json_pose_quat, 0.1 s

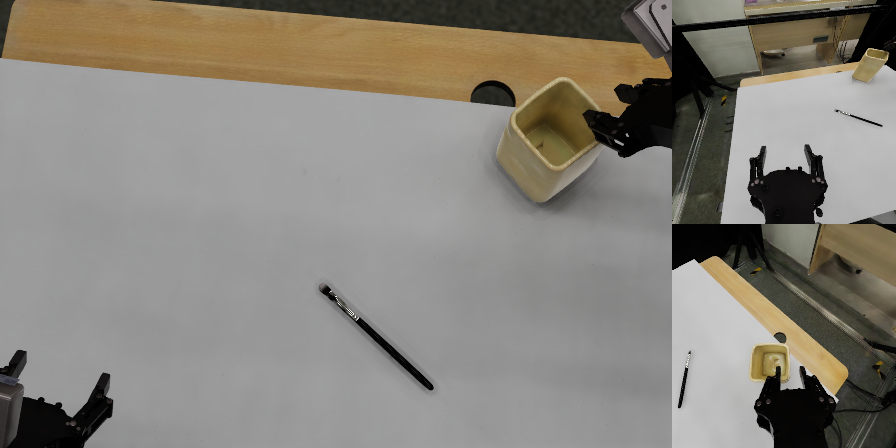R 573 -243 129, 43 44 -79, 71 -70 0, 34. L 263 236 127, 82 -11 -57, -15 -99 -3, 70. Camera 149 -23 1087, 28 3 -96, 11 -99 0
{"right": {"position": [0.573, -0.243, 0.129], "rotation": [0.127, -0.872, -0.365, -0.300], "gripper": 0.034}, "left": {"position": [0.263, 0.236, 0.127], "rotation": [0.022, 0.882, -0.076, 0.464], "gripper": 0.070}}

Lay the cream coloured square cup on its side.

{"right": {"position": [0.581, -0.232, 0.112], "rotation": [0.125, -0.875, -0.358, -0.300]}}
